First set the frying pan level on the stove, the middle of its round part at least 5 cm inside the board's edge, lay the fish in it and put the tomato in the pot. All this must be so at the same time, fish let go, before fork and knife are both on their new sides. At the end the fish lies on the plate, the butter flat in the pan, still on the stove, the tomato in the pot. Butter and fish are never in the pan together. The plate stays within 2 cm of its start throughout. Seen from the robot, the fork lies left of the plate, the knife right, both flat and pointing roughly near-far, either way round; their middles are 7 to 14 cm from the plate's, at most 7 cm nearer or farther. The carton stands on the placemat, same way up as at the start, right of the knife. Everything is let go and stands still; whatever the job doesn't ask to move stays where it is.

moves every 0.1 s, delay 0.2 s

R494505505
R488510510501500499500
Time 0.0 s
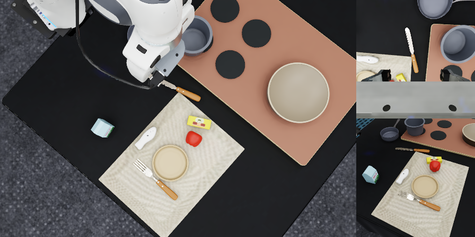C586 R487658302500600499439499421080e397558364

R483517514
R482520516
R482523516501499499500
R482524516
R482523515501500498460
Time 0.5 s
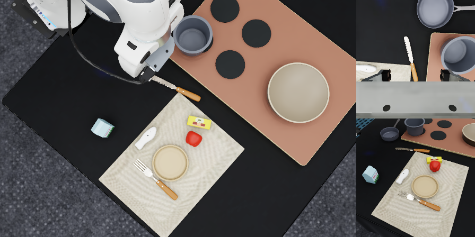C586 R481665308501600500440500420080e394558366

R482523515501500499460
R482523515501500499461
R483523515501500499481
R483523515501500498493
R482523515
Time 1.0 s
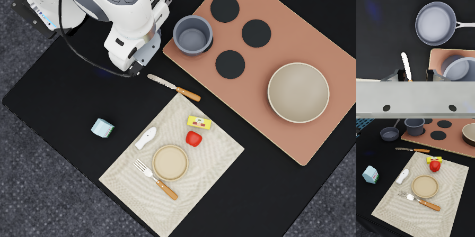C586 R471678315501600502440502420031e392558368

R483523514
R483524514501499499500
R485526513
R487527511
R493517507
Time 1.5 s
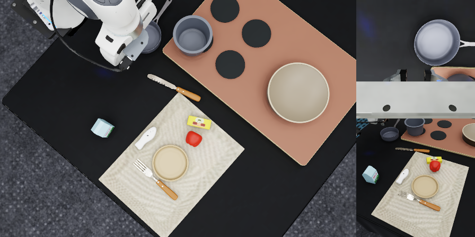C586 R462690323502600504440504420027e393558367

R496515505501500499500
R496514503
R494518504
R496513504
R499509502
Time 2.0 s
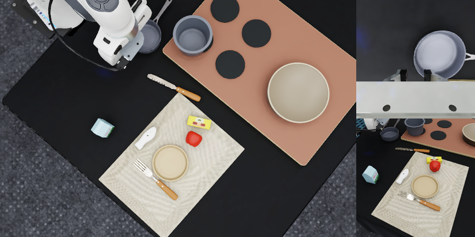C586 R458699326503600505440505420027e400558362

R500508501
R499509500
R500508501
R500507500501500499500
R500507500
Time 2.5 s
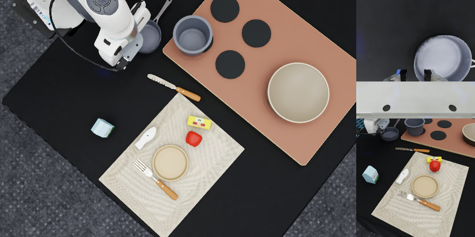C586 R457704328503600505440505420027e406559359

R501506500
R501503500
hold
hold
hold
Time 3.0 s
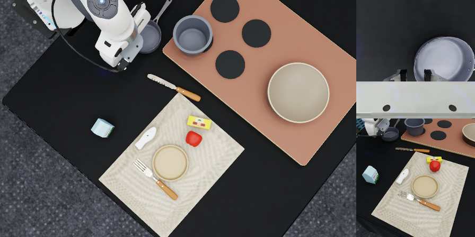C586 R457707328503600506441507420027e411560357

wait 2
R500507500
R501514501
R501523501
R503525501
R502520500
R501514499
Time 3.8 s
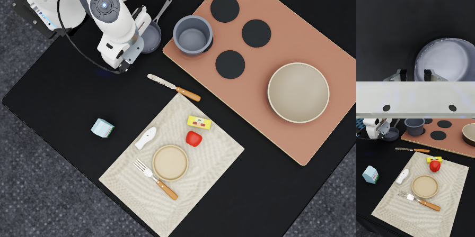C586 R457713328503600505441506420027e420563355

R501505500500501499473
R500501501500501499473
R501500501500500500487
R499501501500500501495
R499501501500500501495
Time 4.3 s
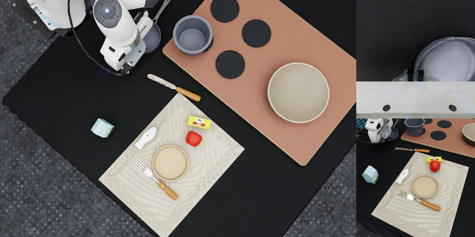C586 R457718328504600505440507420006e428567351

R499501501500500500495
R499492501
R499484500
R501468501
R501459502
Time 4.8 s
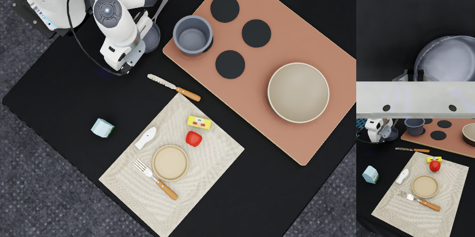C586 R457717328504600505440506420006e425566352

R504455500e424481515
R506451497e425487519
R511456495500501501495e442493519
R513466494
R510490498
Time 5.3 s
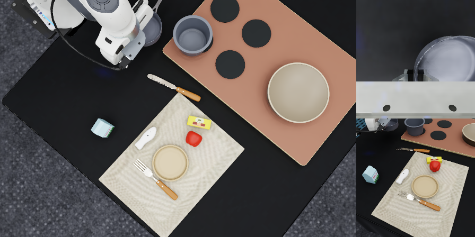C586 R460697327505600505440507420006e401558360

R505499499
hold
hold
hold
hold
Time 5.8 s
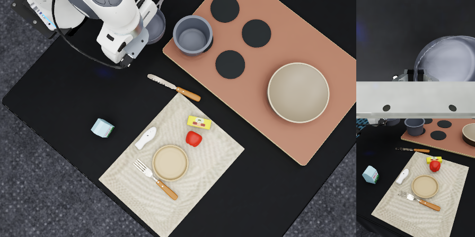C586 R463692326504600506439507421006e394558363

R509496497500501500495
R519494494500502500495
R531494491
R535498490500502501495
R536500490500503501495
R534500490
R534499490501502500495
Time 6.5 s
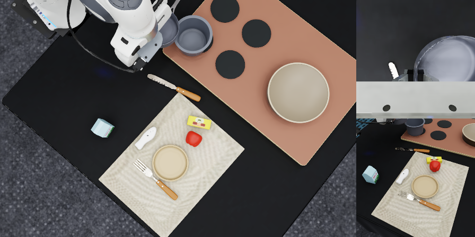C586 R475690322504600505437506423006e401558361

R534500489501503500495
R535500490
R535501490501502500495
R535500490501503500495
R534500489
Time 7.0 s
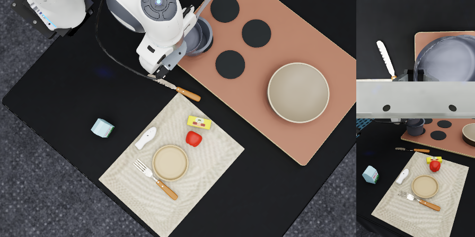C586 R492690316505600505434507425006e415561356

R535500490500502501495
R535500490501502501495
R535501490501502501495
R535500489501502500495
R535501490500502500495
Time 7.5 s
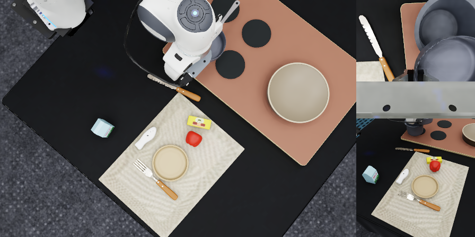C586 R509690310505600505431507428006e427566352

R534502490500502500495
R531511491500502500495
R528519491501502501495
R521528494
R516530496501501500495
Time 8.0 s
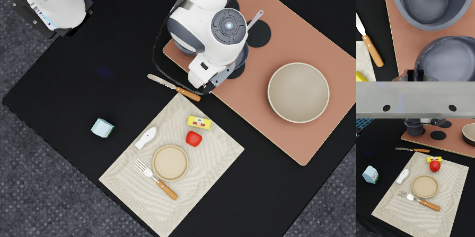C586 R526693305505600505429507430006e438574348

R508518498
R504516499
R503514500
R503520500
R503517499
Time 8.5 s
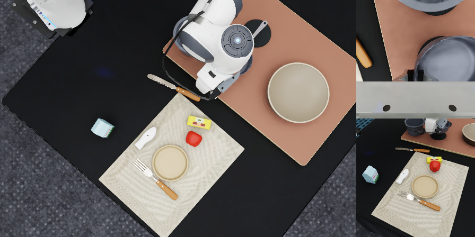C586 R531704303505600505428507431006e447582344

R503510499
R502507500
R501509501
R501509501
R501507500
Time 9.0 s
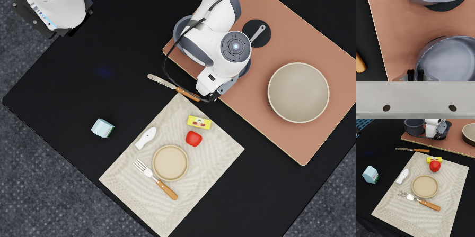C586 R531711303505600505428507431006e450585343

R501506500
R501506500
R502504500500500499522
R502501500500500499522
R501500500500500500515
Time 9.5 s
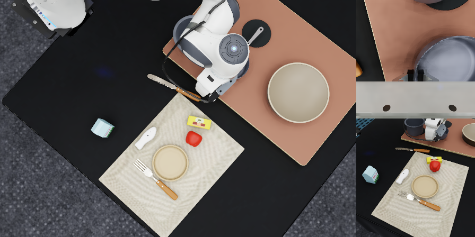C586 R531714303505600505428507431008e451587342

hold
hold
hold
hold
R500490500
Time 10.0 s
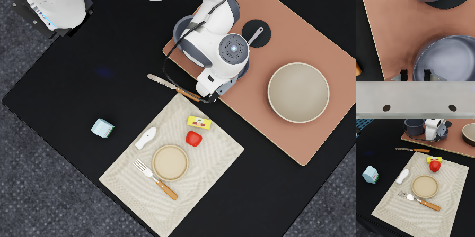C586 R532714303505600505428508431026e451587342

R500480500
R492474494500495500500
R483476489500490500500
R474488481500485500500
R473494479501482500500
R473499479500481500500
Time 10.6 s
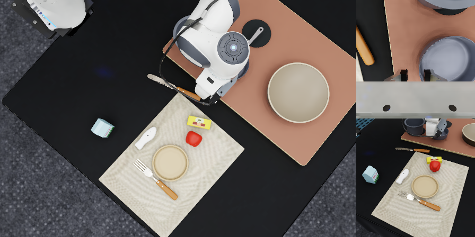C586 R528705299505600506435508424026e446582342

R473499478499482500500
R472499479499482501500
R472500479499481501500
R473501479499481500500
R473501479499482500500
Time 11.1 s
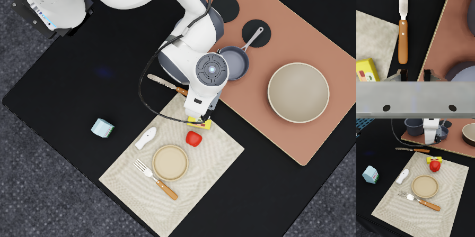C586 R514704288502600507464507407026e439579337

R473501479499482500526
R473501478499481500526
R473500478499481499514
R473500479498482499500
R473501480498482499500
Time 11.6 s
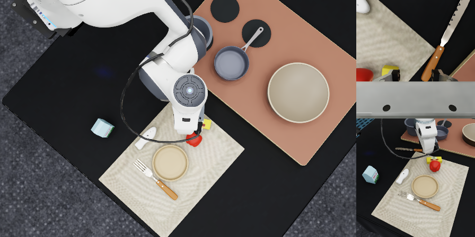C586 R500705276499600505498505400051e434578332

R473502480499481500500
R473502478499481500500
R473501477499482499500
R474501479499482499500
R475502480499482499500
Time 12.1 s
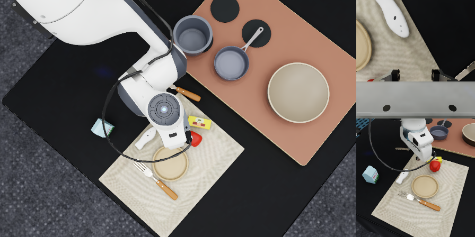C586 R486706264499600503532503405051e428577327

R485501488499489500500
R488502491499491499500
R489503491499489499500
R484503488499490499500
R487502490499493500500
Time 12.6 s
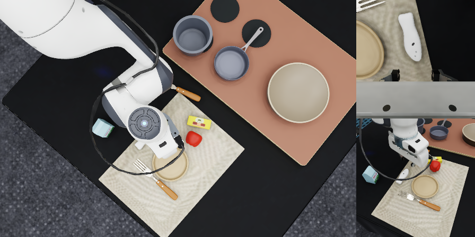C586 R476707256499600501555502416051e424577323

R494502495499494500500
R496503496500495500500
R493504494500496499500
R494503494500496499500
R496503496499496499500
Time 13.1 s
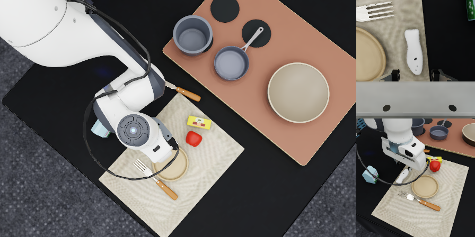C586 R471708252499600501564501423051e422578321

R496503497499496500500
R495503496500497500500
R497501498
hold
R502500501
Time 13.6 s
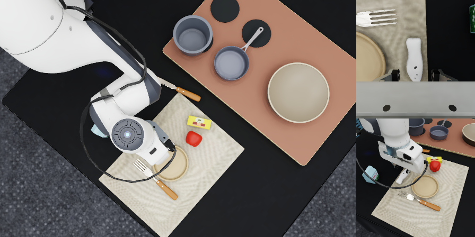C586 R468709250500600500569500427051e421579319

hold
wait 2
R500507500
R501514500
R501523500
R501525499
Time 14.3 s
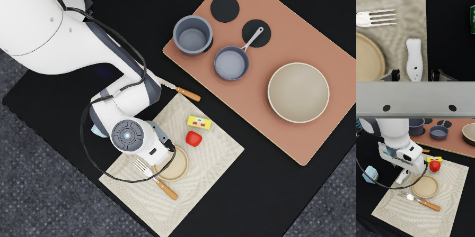C586 R468711250500600501569501428051e421579318

R501515499
R501508499
R500506499
R499506500499499500460
R500504499499499500460
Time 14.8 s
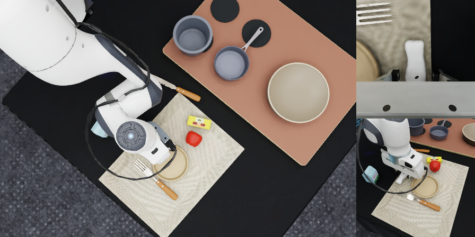C586 R469719250500600501569501427051e423584314

R501499499499500500462
R500499500500500501467
R500499500500500501467
R499499500500500500467
R500492500
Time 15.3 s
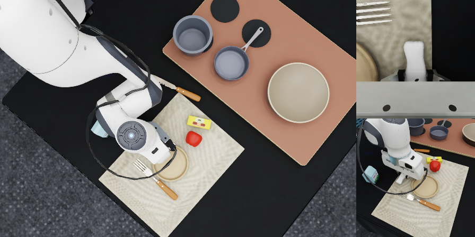C586 R469721250500600500569500428033e424585314

R499486501
R503480504
R505479506500501500490
R504489505
R501497503
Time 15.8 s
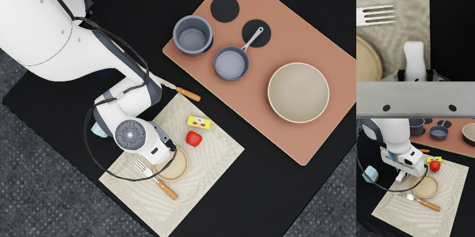C586 R469714250500600500569500427033e422582316

R499503501
hold
hold
hold
hold
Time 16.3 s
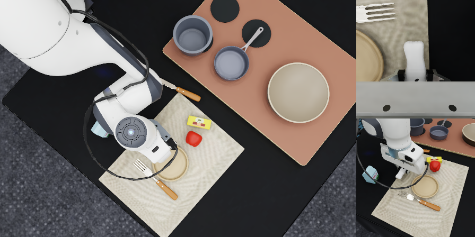C586 R470713251500600500568500427033e422580318

R508495506500502500490
R515490512500504500490
R523488520500506500490
R524490524501507501490
R524495524501507501490
R525496523500507501490
R525495523500507500490
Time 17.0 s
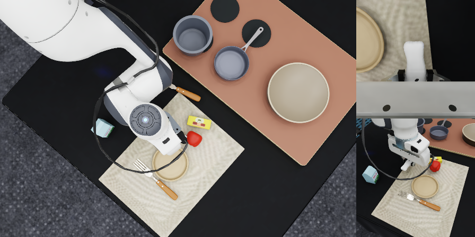C586 R480709259500600500561500421033e425578323

R525496523500507500490
R525496523500508500490
R525497523500508501490
R525496523500507501490
R525496522500507501490
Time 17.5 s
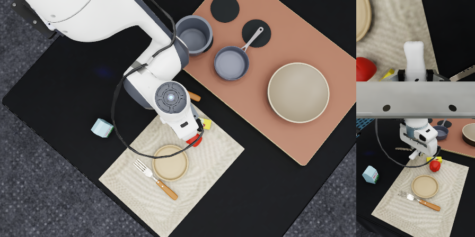C586 R494708271501600500550500414033e430578328

R525497522500507500490
R526497522500507501490
R526498522500508501490
R526497521500508501490
R525497521500507500490
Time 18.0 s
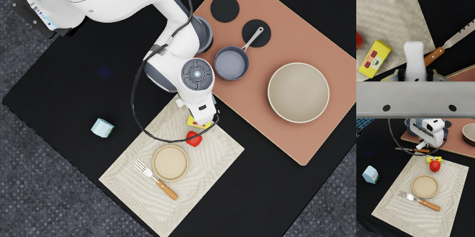C586 R508706283500600500539500408033e436578333

R525498522500507500490
R526498522500507501490
R527498522499507501490
R527497521499508501490
R526497521500508501490
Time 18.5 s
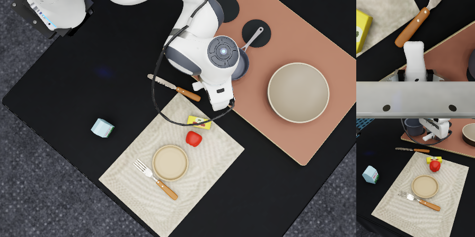C586 R522705295500600500526500404033e441580338

R525498521500507501490
R526498521500507500490
R526502522500507500490
R525505521500507501490
R515504511499504501490
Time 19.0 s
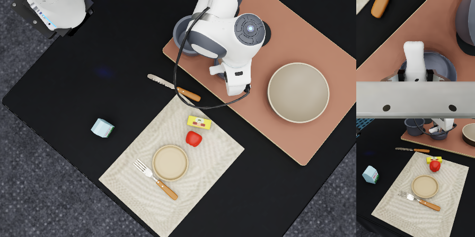C586 R536704307501600500513500401033e447583342

R507510504499502501490
R503515501
R505519503500502500490
R506514503
R502508500
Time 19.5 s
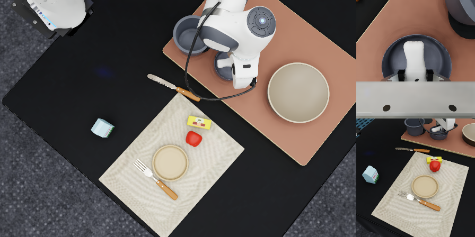C586 R542709312500600500508500400033e452588344

R500506499
R500509499
R500508499
R500506499
R500506499
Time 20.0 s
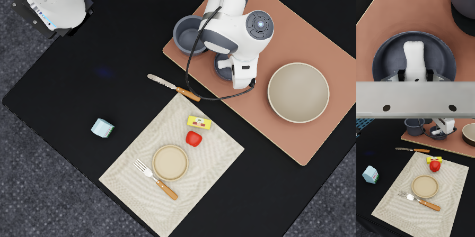C586 R543714313500600500507500400033e455591343

R500505499
R500504499499500500514
R500501499499500500512
R500500499500500500510
hold
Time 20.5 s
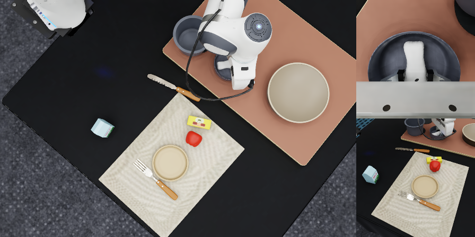C586 R543717313500600500507500400039e456593343

hold
hold
hold
R500489500
R500478500
R497468495500501501500
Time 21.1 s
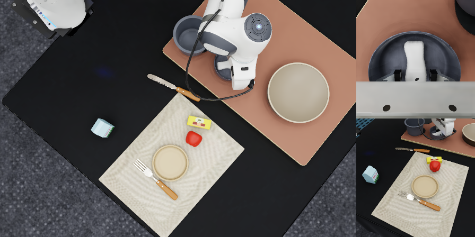C586 R543716313500600500507500400044e456592343

R492468490500503501500
R487479479500505500500
R484487473500506500500
R482493470500507500500
R483494470500507500500
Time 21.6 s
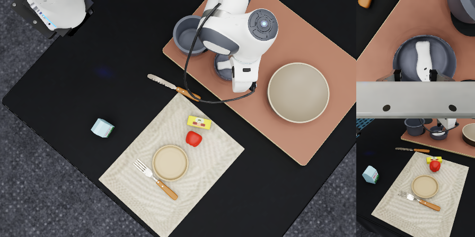C586 R540704307500600500501500400044e450586343

R483495471500507500500
R483497471500507500500
R483498471500508500519
R483498471500508500519
R483498470500507500509
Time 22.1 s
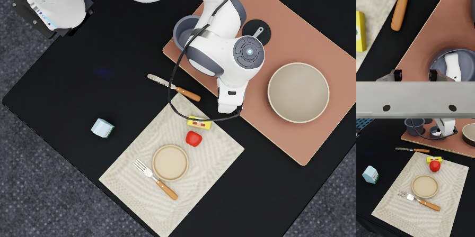C586 R531701290499600500488499401049e447584338

R483498470501507500500
R484498470501507500500
R485498470500507500500
R485499470500507500500
R485500470500507500500
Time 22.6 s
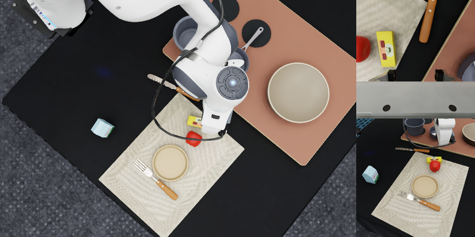C586 R522701275499600500474500403063e444584333

R485499469500507500500
R485500470500507500500
R492500483501505500500
R493500486500504500500
R494500486500504500500
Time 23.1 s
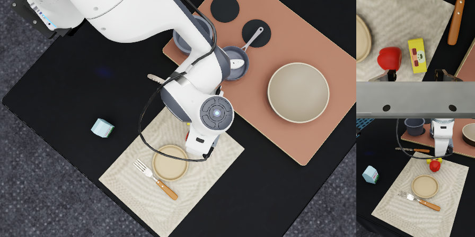C586 R514700259499600500462499407063e442586329

R491500482500504500500
R493501486
R496501491500502499500
R497501493
R496502492500502500500
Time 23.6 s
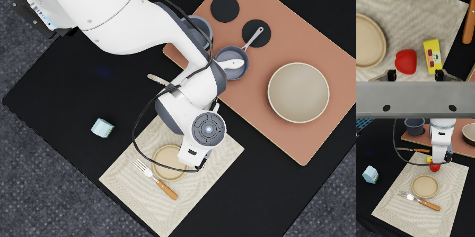C586 R510701252499600500457500410063e442588326

R497502493
R498502494500502500500
R498501494
R497501493500502500500
R499501496
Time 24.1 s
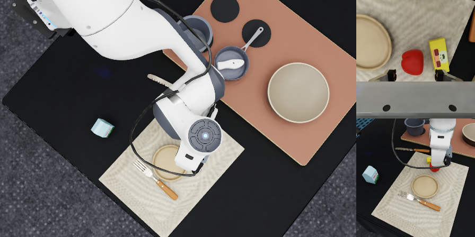C586 R509702249499600500454500411063e442589324

hold
hold
hold
hold
hold
